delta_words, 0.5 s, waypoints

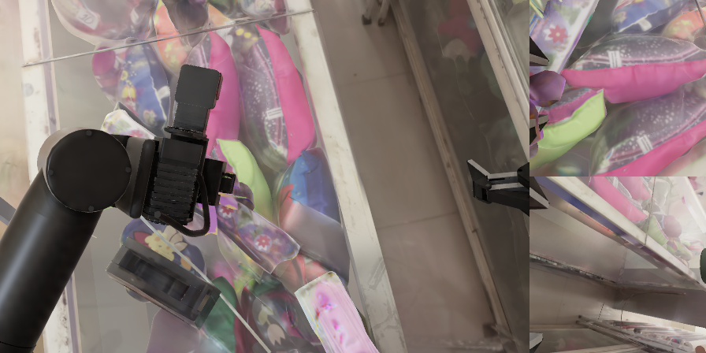R 301 778 321, -36 57 73, 90 2 43, 107. L -84 844 301, 7 94 33, 98 0 -21, 47. Camera 880, 0 94 34, 100 0 0

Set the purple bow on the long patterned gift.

L left 2 up 37 near 6 tipaway 0 open 6
